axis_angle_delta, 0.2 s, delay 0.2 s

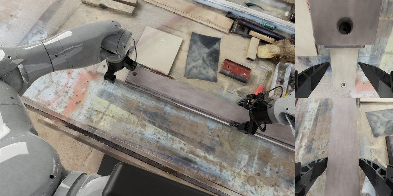R 382 -222 61, 3 43 -90, 100 -6 0, 79. L 410 274 36, 1 9 -100, -100 6 -1, 79. Camera 86 27 835, 30 11 -95, 34 -94 0

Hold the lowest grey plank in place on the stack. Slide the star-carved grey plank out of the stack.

right position: 0.0 0.1 -0.8; rotation: -0.03 -0.08 1.00 0.5; gripper: 4.7
left position: -0.1 0.0 -0.6; rotation: -0.16 0.50 0.85 0.5; gripper: 4.7
